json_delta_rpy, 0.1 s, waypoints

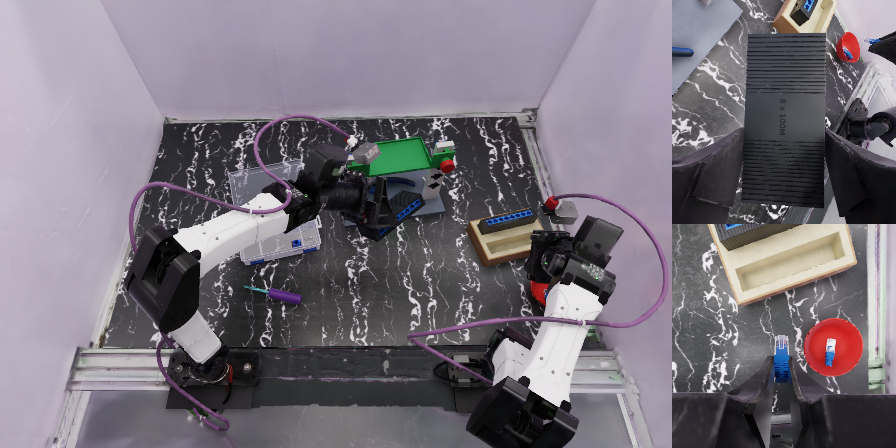R 188 -383 139, 65 -6 -75, -7 -100 2, 12. L 278 -66 196, 28 -82 -50, -61 -55 57, 67. Camera -186 13 939, 51 2 -86, 1 -100 -2

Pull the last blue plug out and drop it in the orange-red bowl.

{"right": {"position": {"x": -9.6, "y": -39.3, "z": -38.4}, "rotation": {"roll": 0.7, "pitch": 1.1, "yaw": -3.3}, "grip": 0.00}, "left": {"position": {"x": -0.2, "y": -0.1, "z": 0.1}, "rotation": {"roll": -0.1, "pitch": 0.3, "yaw": -0.5}, "grip": 0.58}}
